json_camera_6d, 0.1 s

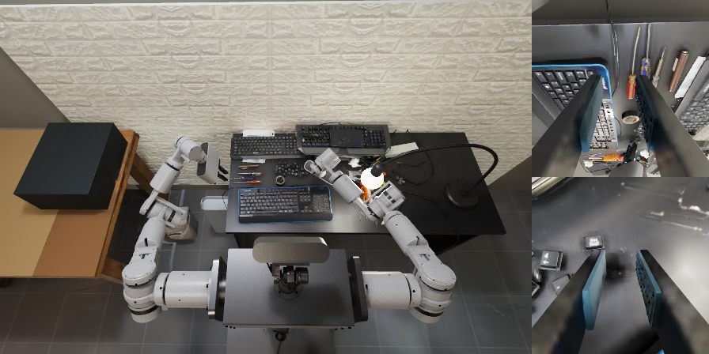R 302 -7 1440, 32 8 95, 80 51 -31, 23. L -190 -5 1322, 40 39 83, 1 -91 42, 26. Camera 1283, -2 -49 -87
{"right": {"position": [0.302, -0.007, 1.440], "rotation": [0.511, -0.854, -0.100, 0.800, 0.515, -0.309], "gripper": 0.023}, "left": {"position": [-0.190, -0.005, 1.322], "rotation": [-0.918, 0.156, 0.363, 0.014, -0.906, 0.424], "gripper": 0.026}}

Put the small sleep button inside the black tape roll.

{"right": {"position": [0.300, -0.001, 1.446], "rotation": [0.503, -0.858, -0.105, 0.805, 0.509, -0.306], "gripper": 0.023}, "left": {"position": [-0.190, -0.005, 1.322], "rotation": [-0.918, 0.156, 0.364, 0.014, -0.906, 0.424], "gripper": 0.025}}
